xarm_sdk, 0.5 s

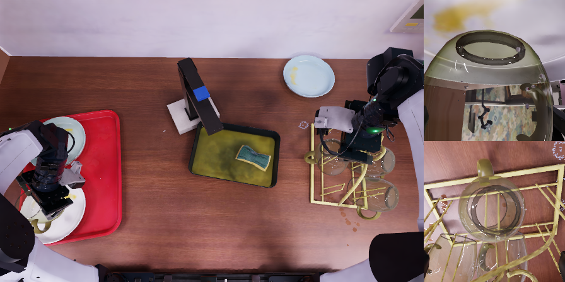R 355 -327 189, 0 -12 -99, 96 -28 4, 95. L 200 466 74, -54 50 -68, -66 -75 -2, 91. Camera 149 -1 707, 36 1 -93, 2 -100 0
right.set_servo_cartesian([355.0, -327.5, 189.2, 177.8, 6.5, 73.4])
right.set_gripper_position(849)
left.set_servo_cartesian([200.3, 466.1, 74.3, -178.6, 47.1, -40.6])
left.set_gripper_position(812)

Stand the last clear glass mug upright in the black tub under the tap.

right.set_servo_cartesian([355.0, -327.5, 189.2, 177.9, 6.5, 73.4])
right.set_gripper_position(850)
left.set_servo_cartesian([198.3, 466.8, 72.5, -179.1, 46.8, -40.2])
left.set_gripper_position(850)
